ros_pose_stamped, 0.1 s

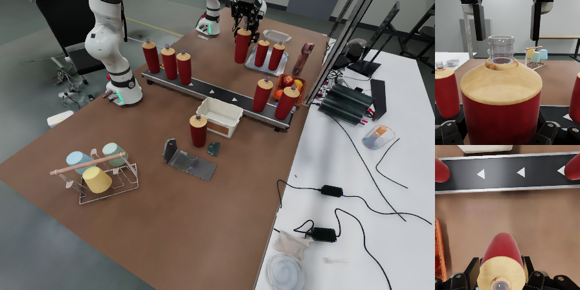R 491 -93 374, -1 0 -100, -100 -2 1, 60. L 495 -57 279, 4 -97 -25, -100 -4 1, 77. Camera 835 -1113 772, -22 55 -81, 89 45 6
right_pose: {position: {x: 0.4914, y: -0.0930, z: 0.3735}, orientation: {x: 0.714, y: -0.700, z: -0.003, w: 0.006}}
right_gripper: {position: 0.0602}
left_pose: {position: {x: 0.4950, y: -0.0569, z: 0.2787}, orientation: {x: 0.573, y: -0.545, z: 0.439, w: 0.427}}
left_gripper: {position: 0.0773}

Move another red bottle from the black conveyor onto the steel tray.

right_pose: {position: {x: 0.5120, y: -0.1222, z: 0.3724}, orientation: {x: 0.719, y: -0.695, z: -0.001, w: 0.003}}
right_gripper: {position: 0.0596}
left_pose: {position: {x: 0.5086, y: -0.0113, z: 0.2868}, orientation: {x: 0.572, y: -0.549, z: 0.439, w: 0.423}}
left_gripper: {position: 0.0375}
